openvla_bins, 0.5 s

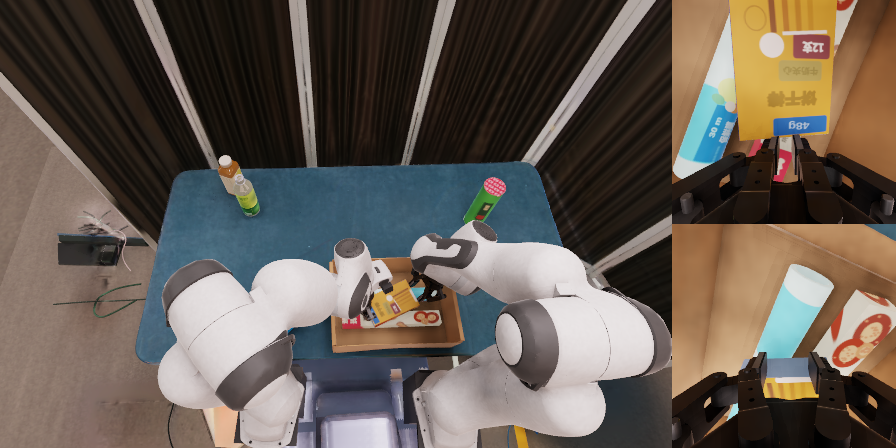R 248 202 1165, -33 57 75, 41 81 -43, 38. L 86 261 1131, 17 63 76, 40 66 -64, 13. Camera 1205, -1 -47 -88

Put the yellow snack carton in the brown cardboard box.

138 124 130 128 128 128 116 118 132 126 128 128 128 39
